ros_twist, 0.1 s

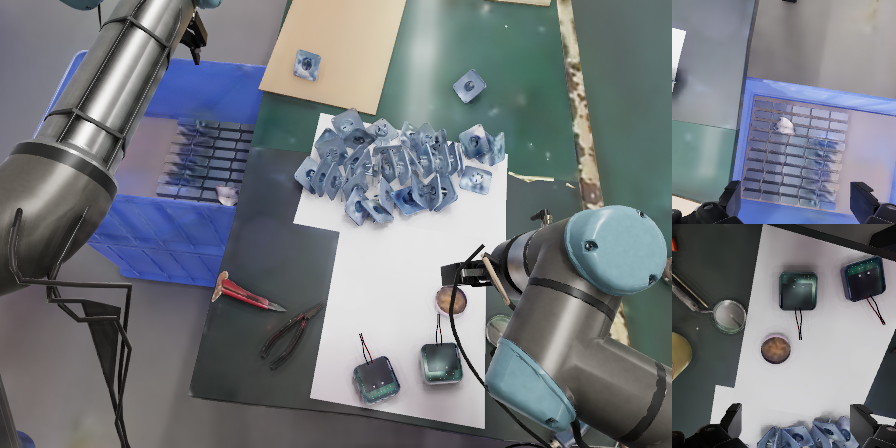R 396 -218 248, 26 11 -96, -22 98 5, 87. L 750 364 241, 0 0 -100, -17 98 0, 88. Camera 126 -41 902, 44 7 -89, 15 -99 0

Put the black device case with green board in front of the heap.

right_twist: {linear: {x: -0.084, y: 0.111, z: -0.167}, angular: {x: -0.09, y: 0.19, z: 0.22}}
right_gripper: {position: 0.087}
left_twist: {linear: {x: 0.000, y: 0.000, z: 0.000}, angular: {x: 0.00, y: 0.00, z: 0.00}}
left_gripper: {position: 0.088}
